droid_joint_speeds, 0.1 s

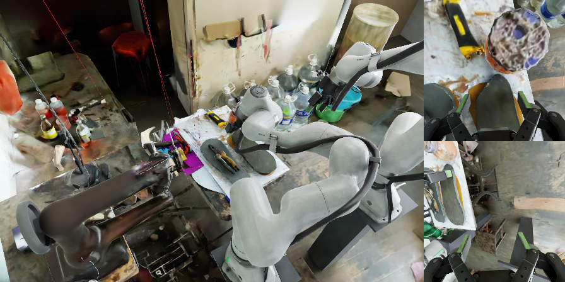R joints 27 -27 -36 -162 14 139 -14, 364 -270 180, 5 41 -91, 0 -91 -41, 90. L joints 74 -79 -104 -122 -90 123 23, 516 22 40, 26 4 -96, -10 -99 -6, 90. Camera -266 591 1173, 55 -30 -78, -47 -88 1

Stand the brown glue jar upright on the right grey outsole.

[0.00, 0.00, 0.00, 0.00, 0.00, 0.00, 0.00, 0.00, -0.05, 0.16, 0.49, 0.06, 0.52, -0.46, -0.19, 0.00]
